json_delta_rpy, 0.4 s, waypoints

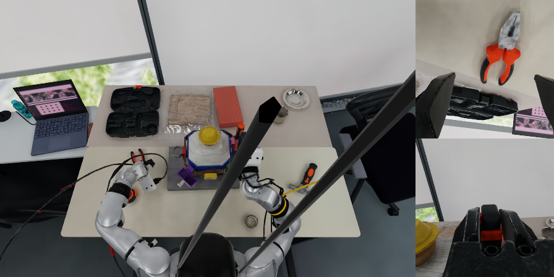R 380 -123 317, 100 6 5, 7 -100 -7, 19. L 374 261 72, 44 17 -88, -46 89 -6, 68. Camera -2 0 981, 49 -1 -87, -1 -100 0

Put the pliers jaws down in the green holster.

{"right": {"position": {"x": 4.0, "y": -6.8, "z": -10.7}, "rotation": {"roll": -1.0, "pitch": 1.6, "yaw": -1.5}, "grip": 0.00}, "left": {"position": {"x": 2.5, "y": 10.3, "z": -14.1}, "rotation": {"roll": 2.9, "pitch": 0.0, "yaw": -1.2}, "grip": 0.84}}
